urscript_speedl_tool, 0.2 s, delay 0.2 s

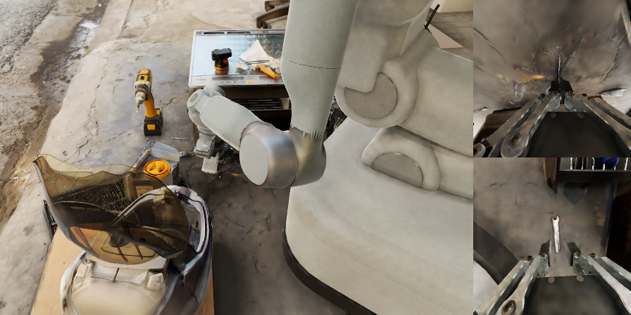R 302 739 958, -20 98 -3, -13 0 99, 26. L -48 777 857, 8 95 30, -97 0 25, 3. Camera 795, 0 65 76, 100 0 0

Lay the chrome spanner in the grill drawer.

speedl(in_tool([0.010, 0.001, 0.001, 0.00, 0.02, 0.00]), a=5) # right
rq_move(188) # right
speedl(in_tool([0.097, -0.030, -0.037, -0.01, 0.00, -0.01]), a=5) # left
rq_move(255) # left
